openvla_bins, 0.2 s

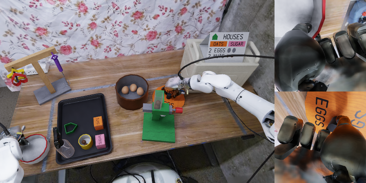R 194 24 1051, 0 61 79, 66 59 -46, 24, tips 2 -155 238, 2 -189 240, 9 -149 145, 31 -153 139, 49 -153 126. L -547 250 861, 0 62 79, -84 -43 34, 2, tips -27 165 219, -28 177 218, -17 158 128, 3 162 122, 21 171 111. Camera 885, 0 -61 -80

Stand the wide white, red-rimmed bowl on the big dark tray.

128 128 128 128 128 128 0 128 128 128 128 128 128 128 128 128 128 128 128 128 128 128 149 99 144 128 127 126 0 128 128 128 128 128 128 128 128 128 128 128 128 128 128 128
